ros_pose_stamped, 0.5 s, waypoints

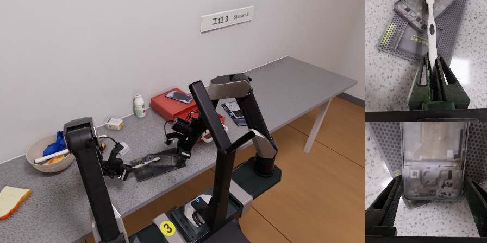R 243 -57 18, 26 36 -89, 83 -56 1, 74. L 272 140 50, 4 -80 -59, -98 -13 11, 10. Camera -393 373 800, 65 -47 -60, -59 -81 0
right_pose: {position: {x: 0.2427, y: -0.0574, z: 0.0176}, orientation: {x: -0.859, y: -0.457, z: -0.206, w: 0.102}}
right_gripper: {position: 0.0738}
left_pose: {position: {x: 0.2724, y: 0.1397, z: 0.0499}, orientation: {x: 0.688, y: -0.568, z: 0.306, w: 0.332}}
left_gripper: {position: 0.0102}

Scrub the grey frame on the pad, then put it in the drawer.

right_pose: {position: {x: 0.2427, y: -0.0574, z: 0.0177}, orientation: {x: -0.859, y: -0.457, z: -0.206, w: 0.102}}
right_gripper: {position: 0.0639}
left_pose: {position: {x: 0.2781, y: 0.0939, z: 0.0485}, orientation: {x: 0.693, y: -0.573, z: 0.297, w: 0.323}}
left_gripper: {position: 0.0000}
